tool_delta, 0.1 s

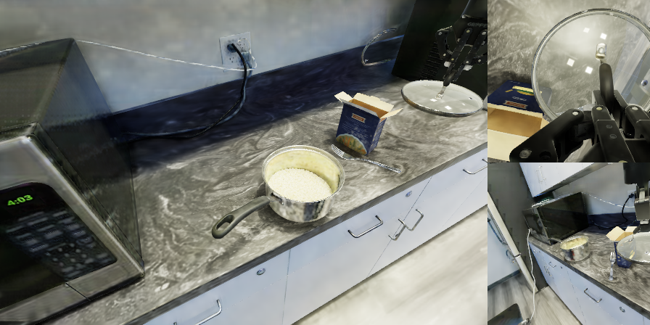R 461 249 538, -3 100 2, 74 4 -67, 14. Camera 466, -5 67 74, 100 8 0

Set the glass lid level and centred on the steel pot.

R419477459496501508486
